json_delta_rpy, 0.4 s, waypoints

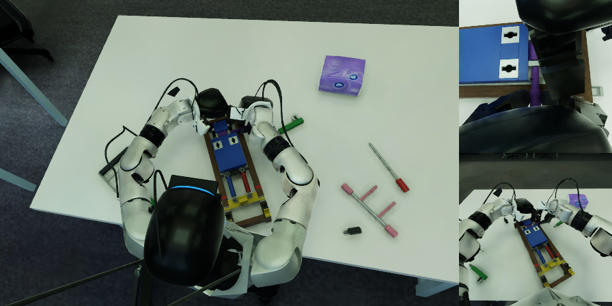R 384 14 58, -35 43 -83, 88 45 -14, 11, tips -27 78 126, -27 96 121, -56 44 53. L 380 81 65, -15 -10 -98, 43 -90 3, 49, tips 27 54 123, 31 114 125, 53 40 49. Camera -98 -164 902, 42 21 -88, 20 -97 -14

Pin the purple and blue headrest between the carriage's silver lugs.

{"right": {"position": {"x": 0.3, "y": 0.3, "z": 0.8}, "rotation": {"roll": 0.3, "pitch": 0.0, "yaw": 0.4}, "grip": 0.29, "thumb": {"thumb_x": 0.0, "thumb_y": 0.1, "thumb_z": -0.1}, "index": {"index_x": -0.1, "index_y": 0.3, "index_z": 0.1}, "middle": {"middle_x": 0.0, "middle_y": 0.0, "middle_z": -0.1}}, "left": {"position": {"x": -0.1, "y": -0.8, "z": 0.7}, "rotation": {"roll": -0.1, "pitch": 0.1, "yaw": 0.0}, "grip": 0.57, "thumb": {"thumb_x": -0.3, "thumb_y": 0.9, "thumb_z": 0.0}, "index": {"index_x": -0.2, "index_y": -0.7, "index_z": 0.0}}}
